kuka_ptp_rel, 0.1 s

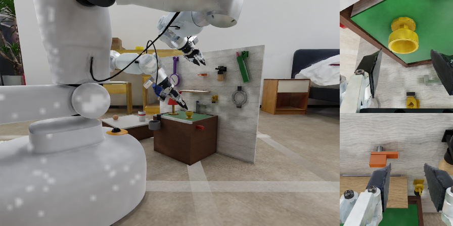R joints 15 49 -51 119 106 -13 76, 587 -67 524, 87 7 -49, 9 -100 0, 36. L joints 2 -59 58 -110 79 -22 62, 478 -50 293, 58 -28 -76, 42 91 -1, 54. Camera -212 -768 448, 62 76 -18, 77 -63 0

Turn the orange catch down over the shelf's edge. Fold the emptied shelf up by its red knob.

R: PTP_REL {A1 -0.26, A2 0.91, A3 -0.32, A4 -0.45, A5 -0.23, A6 0.24, A7 0.12}
R: GRIP(40.3)
L: PTP_REL {A1 0.10, A2 0.78, A3 -0.38, A4 -0.88, A5 -0.23, A6 0.32, A7 -0.17}
L: GRIP(54.3)
